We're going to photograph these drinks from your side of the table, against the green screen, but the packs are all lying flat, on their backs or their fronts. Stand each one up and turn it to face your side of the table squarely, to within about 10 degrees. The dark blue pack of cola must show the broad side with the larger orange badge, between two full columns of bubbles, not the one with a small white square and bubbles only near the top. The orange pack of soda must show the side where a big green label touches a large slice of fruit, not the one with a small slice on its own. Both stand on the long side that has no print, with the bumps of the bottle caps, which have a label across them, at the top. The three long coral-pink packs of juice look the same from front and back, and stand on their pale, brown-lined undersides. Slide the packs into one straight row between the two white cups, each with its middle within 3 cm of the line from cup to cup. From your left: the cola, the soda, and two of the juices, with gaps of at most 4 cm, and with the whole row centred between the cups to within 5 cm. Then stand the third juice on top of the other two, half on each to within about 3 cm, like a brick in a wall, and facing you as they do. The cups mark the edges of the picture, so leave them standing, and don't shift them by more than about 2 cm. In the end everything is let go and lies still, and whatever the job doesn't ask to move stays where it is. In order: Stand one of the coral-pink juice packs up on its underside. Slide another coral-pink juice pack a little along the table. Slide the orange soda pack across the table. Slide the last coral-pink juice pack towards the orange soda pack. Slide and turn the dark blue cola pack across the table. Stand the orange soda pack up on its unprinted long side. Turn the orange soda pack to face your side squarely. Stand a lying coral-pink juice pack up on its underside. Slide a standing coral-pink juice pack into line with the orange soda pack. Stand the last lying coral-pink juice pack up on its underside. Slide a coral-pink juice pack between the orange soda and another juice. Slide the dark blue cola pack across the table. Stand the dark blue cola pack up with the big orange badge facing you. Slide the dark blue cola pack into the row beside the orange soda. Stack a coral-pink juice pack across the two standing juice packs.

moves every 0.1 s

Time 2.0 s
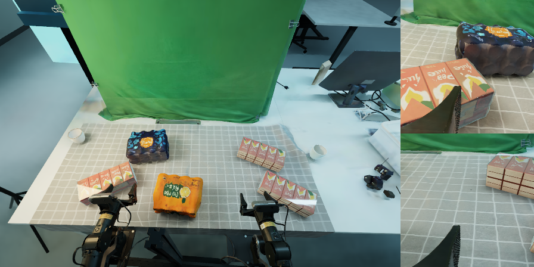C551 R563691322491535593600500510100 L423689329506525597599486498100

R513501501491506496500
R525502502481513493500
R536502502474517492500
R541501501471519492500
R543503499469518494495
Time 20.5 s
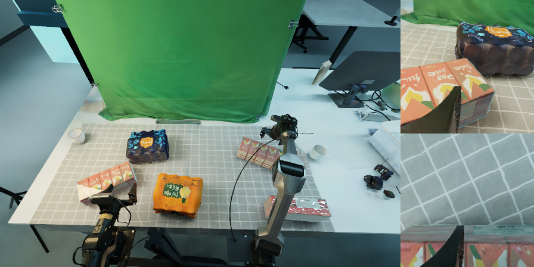C551 R604700400506596528592505460093 L423689329506524597599486498100

R505501503
R505501503
R504501502
R502501501
hold
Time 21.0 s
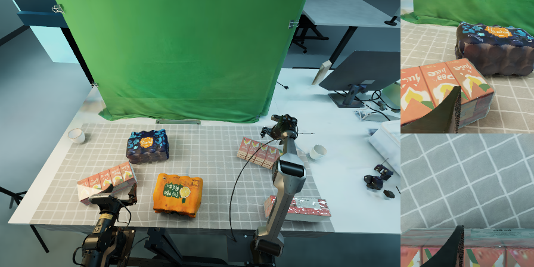C551 R605699401508595529592504460093 L423689329506524597599486498100

hold
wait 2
R501513501497500501500
R502525502494500502500
R502532503492500502500
R502534501491500503500
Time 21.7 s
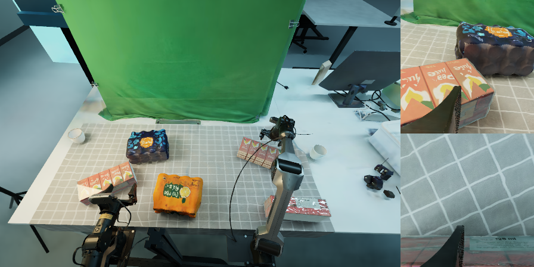C551 R606706402507597525592503460093 L423689329506524597599486498100

R502529500492500502500
R501524500493500502500
R499516494494500502500
R496510488494500502500
R495505479493505503500
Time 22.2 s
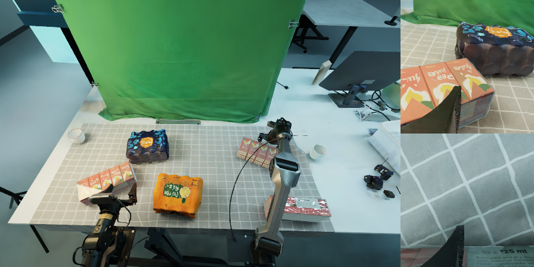C551 R606716402505598517592502460093 L423689329506524597599486498100

R494503470492510504500
R492502464491515505500
R490503459490517506500
R487505457489517506500
R486506457488517506500
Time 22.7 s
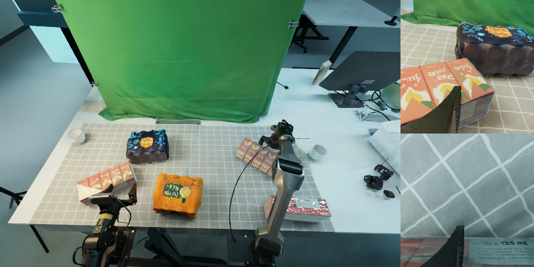C551 R605715392504599511582503442093 L423689329506524597599486498100

R487506466490512505500
R486506468490511505500
R485506469490510505500
R485506469490510505500
R486506472491508504500
